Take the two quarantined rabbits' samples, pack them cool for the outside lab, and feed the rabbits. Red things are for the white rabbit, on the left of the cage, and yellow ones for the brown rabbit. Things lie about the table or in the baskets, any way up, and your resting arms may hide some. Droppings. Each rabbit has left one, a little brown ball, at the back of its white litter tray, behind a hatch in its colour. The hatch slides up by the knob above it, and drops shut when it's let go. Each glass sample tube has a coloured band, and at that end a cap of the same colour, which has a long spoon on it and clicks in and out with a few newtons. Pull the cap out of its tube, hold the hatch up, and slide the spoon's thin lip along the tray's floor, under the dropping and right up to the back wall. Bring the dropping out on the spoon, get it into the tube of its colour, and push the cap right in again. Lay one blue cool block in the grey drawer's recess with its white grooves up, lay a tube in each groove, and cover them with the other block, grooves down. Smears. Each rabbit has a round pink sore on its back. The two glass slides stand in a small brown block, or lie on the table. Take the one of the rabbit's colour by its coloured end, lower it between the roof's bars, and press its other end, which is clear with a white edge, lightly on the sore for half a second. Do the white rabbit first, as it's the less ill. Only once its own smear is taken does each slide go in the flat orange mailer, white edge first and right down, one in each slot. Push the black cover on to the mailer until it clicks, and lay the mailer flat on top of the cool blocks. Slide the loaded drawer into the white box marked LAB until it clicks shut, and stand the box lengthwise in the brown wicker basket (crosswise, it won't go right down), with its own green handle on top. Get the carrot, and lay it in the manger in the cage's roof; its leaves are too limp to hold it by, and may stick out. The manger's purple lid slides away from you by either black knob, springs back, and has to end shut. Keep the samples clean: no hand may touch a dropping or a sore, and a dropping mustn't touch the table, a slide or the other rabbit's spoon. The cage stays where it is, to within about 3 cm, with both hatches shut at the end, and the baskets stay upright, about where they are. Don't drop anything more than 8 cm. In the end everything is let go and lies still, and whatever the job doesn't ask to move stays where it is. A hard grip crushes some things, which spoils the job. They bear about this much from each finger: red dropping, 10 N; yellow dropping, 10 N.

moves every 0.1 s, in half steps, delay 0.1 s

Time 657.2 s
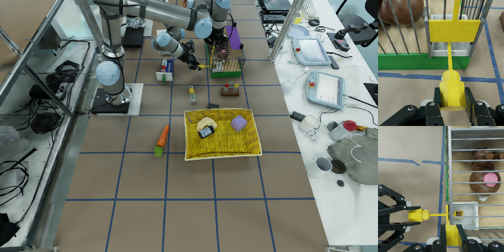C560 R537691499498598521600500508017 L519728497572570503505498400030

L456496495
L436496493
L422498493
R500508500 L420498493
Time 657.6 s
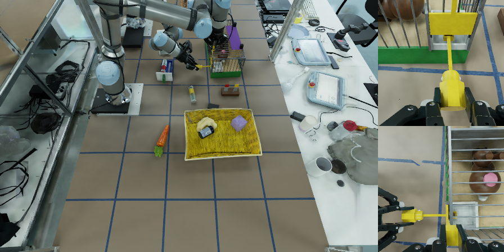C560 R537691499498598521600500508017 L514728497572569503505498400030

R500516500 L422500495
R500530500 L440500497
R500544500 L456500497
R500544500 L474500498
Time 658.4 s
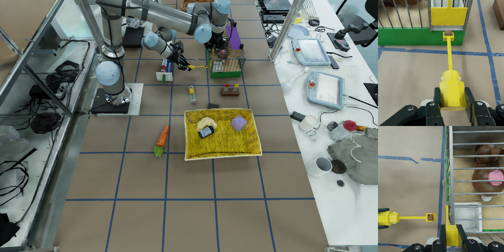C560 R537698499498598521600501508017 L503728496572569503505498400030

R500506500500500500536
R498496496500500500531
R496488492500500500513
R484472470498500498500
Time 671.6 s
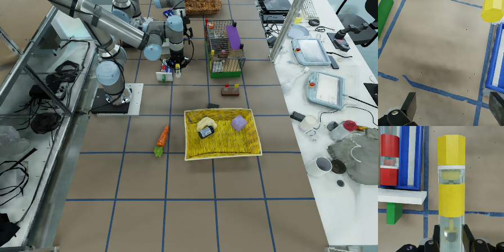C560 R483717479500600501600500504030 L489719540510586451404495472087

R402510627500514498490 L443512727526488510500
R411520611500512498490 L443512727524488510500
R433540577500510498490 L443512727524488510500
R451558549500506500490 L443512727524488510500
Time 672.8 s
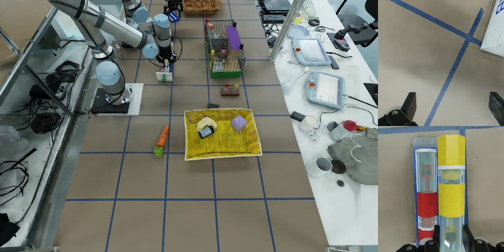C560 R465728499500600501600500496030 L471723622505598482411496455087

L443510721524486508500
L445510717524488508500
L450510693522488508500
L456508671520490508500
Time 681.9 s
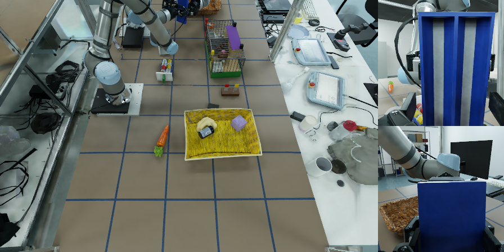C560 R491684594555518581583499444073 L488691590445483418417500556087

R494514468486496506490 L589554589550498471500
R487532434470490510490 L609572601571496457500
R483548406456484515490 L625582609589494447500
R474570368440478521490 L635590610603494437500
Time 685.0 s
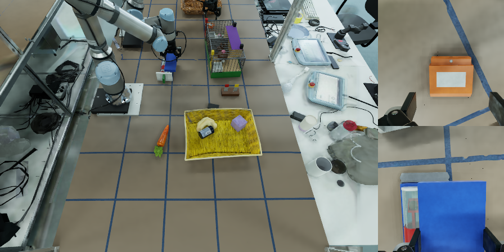C560 R470728511500600500600500495073 L544733636500600500411500546087

R446538493 L498570500
R462540494 L498558500
R478538498 L498538500
R488538500 L498524500
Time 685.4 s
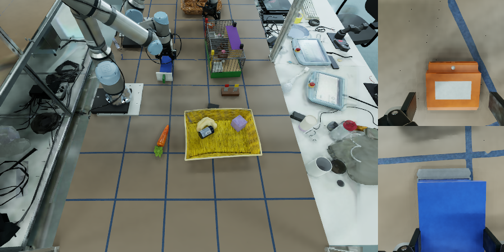C560 R463732510500600501600500495073 L544741636500600501411500546087

R494534500 L498514500500498500460
R498530500 L498506500500498500460
R498522500 L498504500500498500460
R500516500
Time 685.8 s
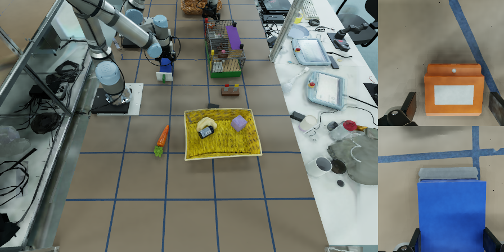C560 R462736510500600501600500495073 L544743636500600501411500546084

R500510500500500500515 L498500500500500500460
R500506500500500500515 L498500500500500500460
R498504500500500500515 L498500500500500500460
R498504500500500500514 L498500500500500500460
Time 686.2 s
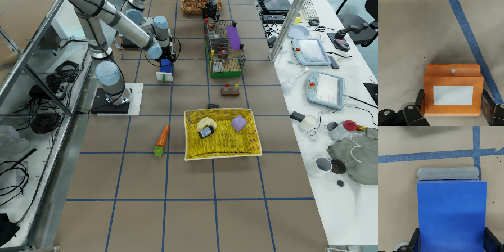C560 R462738510501600501600499495074 L544743636500600501411500545066

R498502500500500502514
hold
hold
hold
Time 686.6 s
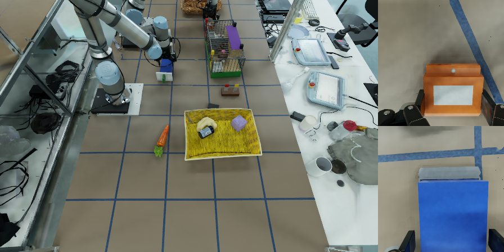C560 R462738510500600501600500495088 L544743636500600501411500545066

hold
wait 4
R500488500 L494488496
R500474500 L492476492496500500490
R510444494500504498500 L478448474492496502490
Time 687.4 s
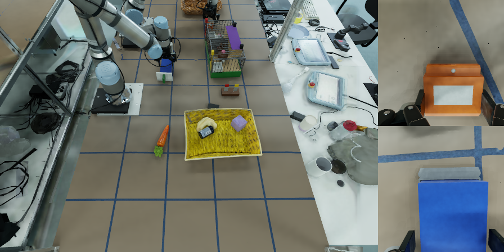C560 R462738510499600501600501495088 L543743636500600501411500545066

R520418490500510498500 L463420456486492502490
R550408473500522498500 L439406427476486502490
R576406459500534498500 L417398401468482502490
R613422439500552498460 L394400373460478502490
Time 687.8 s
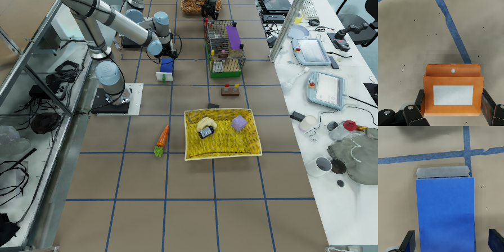C560 R465730509500600501600500491088 L539736631499600495410501543066

R643438420498566498460 L378402355454474505490
R669454406498578498460 L370406342452472505490
R685464396498584498490 L366410336448472505490
R693472392498588498460 L374418325448470505490
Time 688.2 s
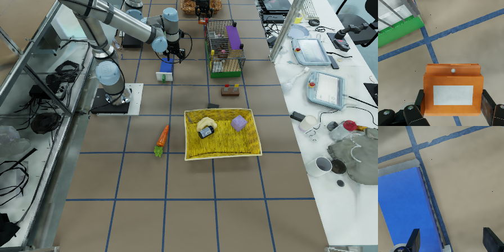C560 R481721501501600500594499467069 L526725615499597477406506533066

R699474388498590498465 L384426317446470505490
R701476386498592498479 L406442305444470507490
R701478386498592498479 L424454295444470507490
R703478386498592498485 L445468283442468507490
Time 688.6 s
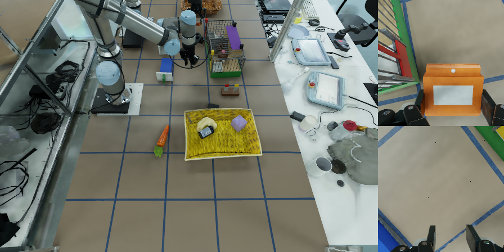C560 R504718488502600499576498435036 L512716593501590456402510519066

R703478386500592498500 L461476276442468507490
R703478386500592498500 L469484270442468507490
R701478386500592498500 L475488268440468507490
R689480394498586498500 L475490266440468507490
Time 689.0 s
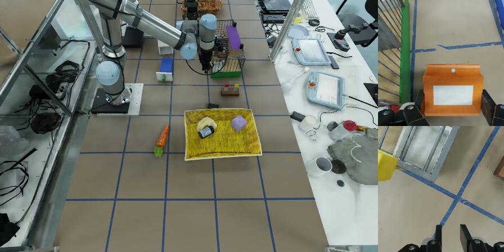C560 R529715475502600498545498411026 L508714566507577437401511503066

R675482400498582500500 L477490264440468507490
R645486416498568500500 L475490272442470507490
R617488433498556500500 L475490282444472507490
R579492453500538500500 L474490312450476507490
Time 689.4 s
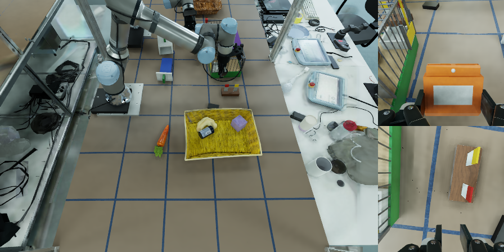C560 R550713463502600497513497401026 L506713538515560422401507486066

R550494469500524500500 L476492340458480506490
R528498482500514500500 L481492382468486504490
R514498492500506500500 L485494418478490502490
R506500496 L489494452486494502490
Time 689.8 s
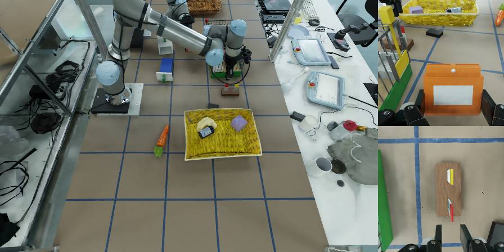C560 R558712459501600497501497400026 L504713519522546414403502476066

L494496474492498500490
L498496488
L500496494
L500496496
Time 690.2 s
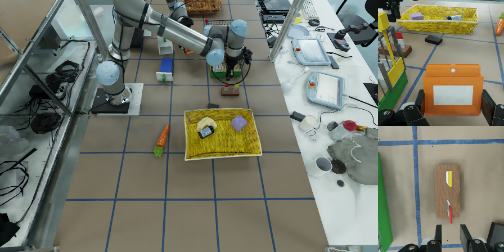C560 R559712458501600497500497400026 L503712514523543413403500475066

L500496498
L500496498
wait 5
R502510500498502500500
R504520498498504500500
R506542498496508500500
R506562496496508502500
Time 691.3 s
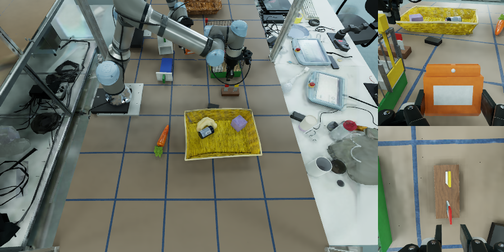C560 R559713458501600497499497400026 L503712514523542412403500475066

R504572498496508502500
R502576496498506502500
R502564498
R500550498
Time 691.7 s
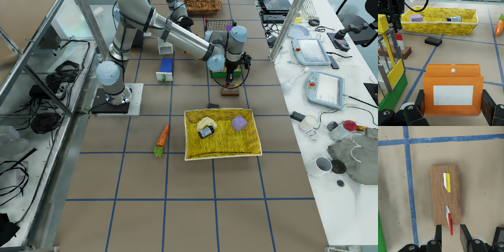C560 R559721458500600495496495400026 L503712514523542412403500475066

R500532500
R500520500
R500510500500500500474
R500506500500500500474
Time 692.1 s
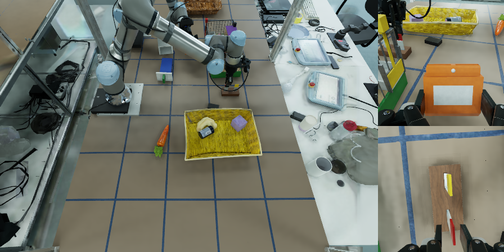C560 R560726457500600495495495400026 L503712514523542412403500475066

R500502500500500500474
hold
R498500500500500500485
hold
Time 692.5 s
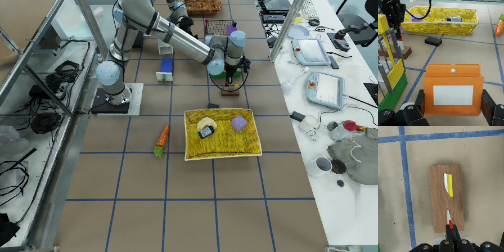C560 R560726457500600495495495400003 L503712514523542412403500475066

hold
R498488500
R498478500
R498446500
R500416502
R502386514
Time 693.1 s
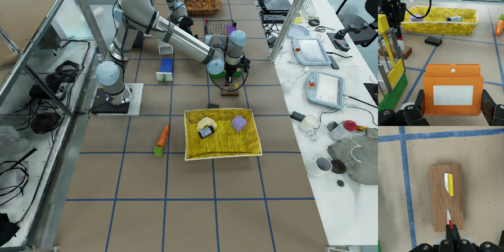C560 R559724458500600495495495400003 L503712514523542412403500475066

R500370528
R499360560500498498497
R495354588500496498497
R493354622502494498497
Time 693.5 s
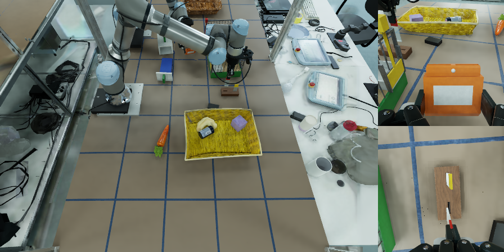C560 R559711461500600495495495400003 L503712514523542412403500475066

R492354648502494500497
R490366670502494500497
R490378686502494500497
R488404700504494500497
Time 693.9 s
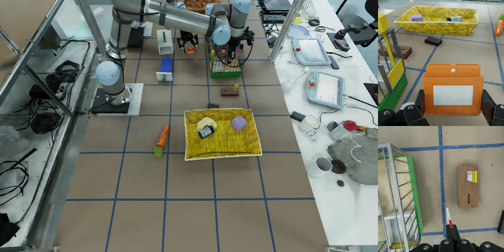C560 R559694477500600496497496400003 L503712514523542412403500475066

R487426710504492500497
R487454718504492500497
R485472726504492500497
R485484730504492500497
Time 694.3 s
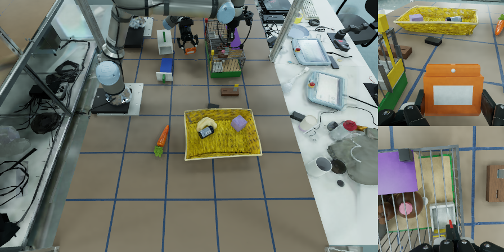C560 R558685501500600497500497400003 L503712514523542412403500475066

R485492732504492502498
R485496732504492502497
R485496732504492502497
R485498714502492502497
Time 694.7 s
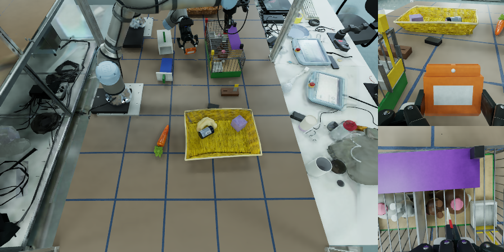C560 R557683529500600499503499400003 L503712514523542412403500475066

R484498698502494500497
R486498660
R490498626502496500497
R491498584
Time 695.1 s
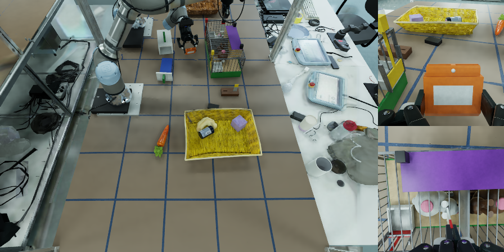C560 R555683553500600499506499400003 L503712514523542412403500475066

R495498552
R496498530
R496498516
R496498508
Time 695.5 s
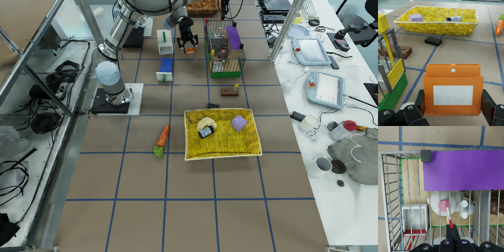C560 R555683560500600500507500400003 L503712514523542412403500475066

R496498504
R498498502
R498498502
R498498502
R498498502
R498498502
R498498502
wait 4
R500508500
R500516500
R500538500
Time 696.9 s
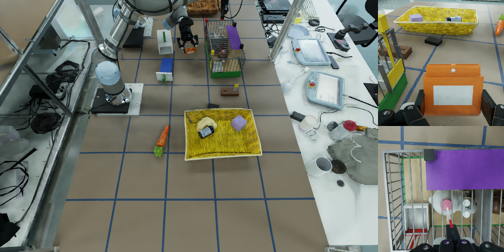C560 R554683561499600500507500400003 L503712514523542412403500475066

R500556500
R500566500498500500498
R500570500
R500560498
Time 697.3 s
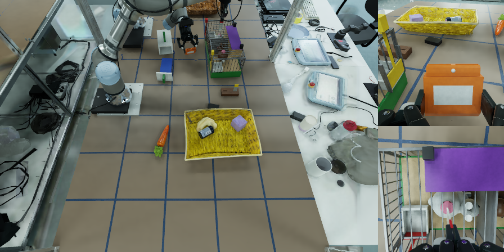C560 R554689561499600500507500400003 L503712514523542412403500475066

R500552498
R500538498
R500528498
R500520498
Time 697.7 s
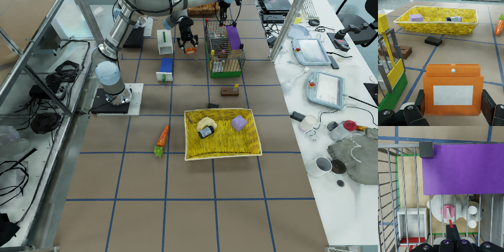C560 R554695561499600500507500400003 L503712514523542412403500475066

R500512498
R500508498
R500506498
R502504498
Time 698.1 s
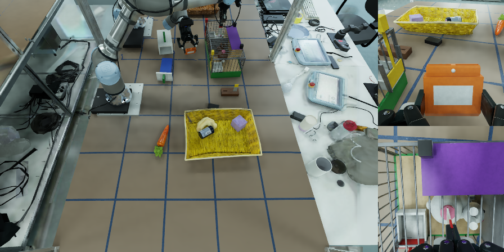C560 R554697561499600499507500400003 L503712514523542412403500475066

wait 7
R500490500
R500478500
R498452498
R496426496
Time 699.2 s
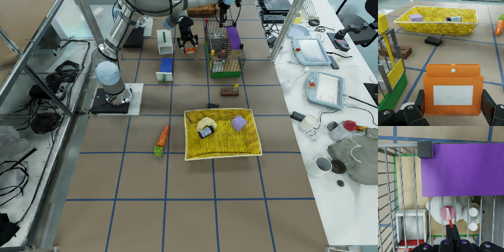C560 R554696561499600499507499400003 L503712514523542412403500475066

R484414480504498500497
R472408464508496500497
R445422433516494500497
R423442407520492502497
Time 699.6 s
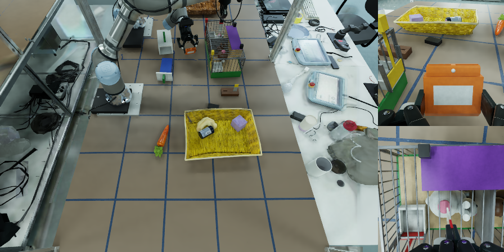C560 R553688559499600500508500400003 L503712514523542412403500475066

R399464377528488504497
R380482353532486506497
R366496340536484506497
R358504330538484506497
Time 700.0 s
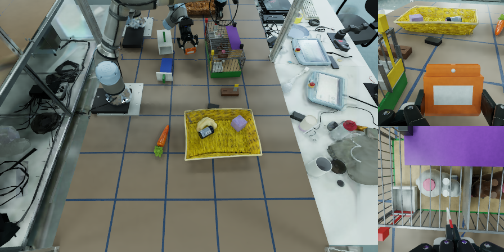C560 R543683545497599510512511401003 L503712514523542412403500475066

R354508328540484506497
R352510326540484506497
R362510340536486504497
R374510353534486504497
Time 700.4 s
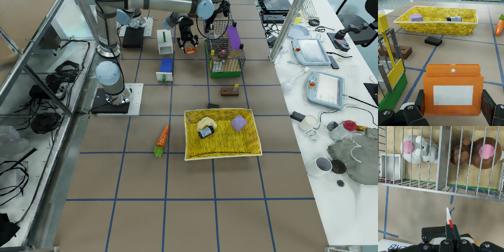C560 R526683524493596526518527405003 L503712514523542412403500475066

R399508383528490502497
R419506409522492502497
R443502441516494502497
R464500464510496502497
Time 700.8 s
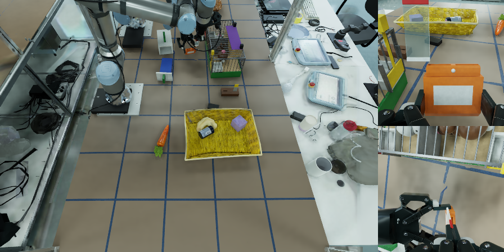C560 R514685509491593537522538410003 L503712514523542412403500475066

R478498480
R488498492
R492498496
R496498500
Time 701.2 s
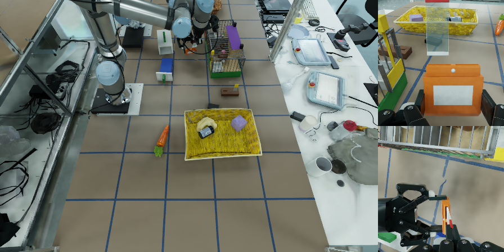C560 R511685505490591539523541412003 L503712514523542412403500475066

R496498500
R496498500
R496498502
R496498502
R496498502
R496498502
R496498502
R498498502
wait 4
R500502500
R498504502
R498508504
R498512506500500498497
R498516508
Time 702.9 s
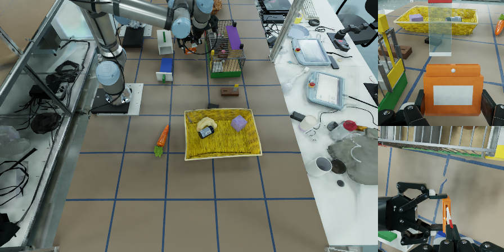C560 R510685505489591540523541412003 L503712514523542412403500475066

R498524510
R496530512
R496540518
R494550522
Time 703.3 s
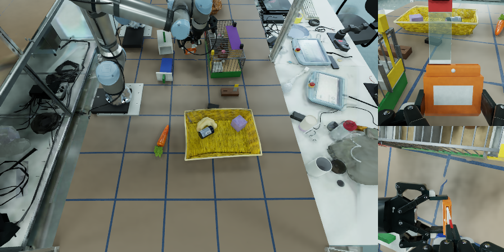C560 R509687506490591540523541412003 L503712514523542412403500475066

R494558526
R494562528
R494560526
R494554524
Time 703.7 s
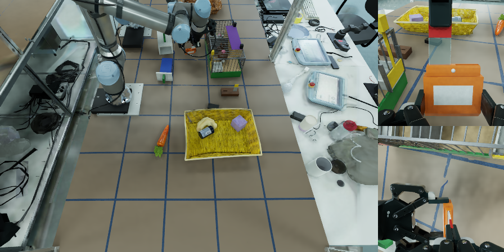C560 R509693509490591540523541412003 L503712514523542412403500475066

R496544518
R496536514
R498524510
R498518506
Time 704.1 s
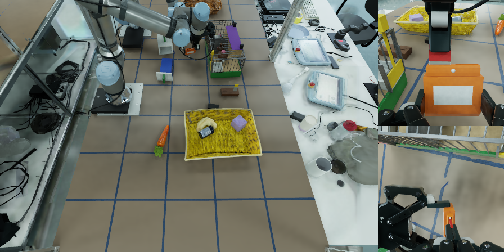C560 R508699512490591540523541412003 L503712514523542412403500475066

R500512504
R500508502
R500504502500500500523
R500504502502500500523
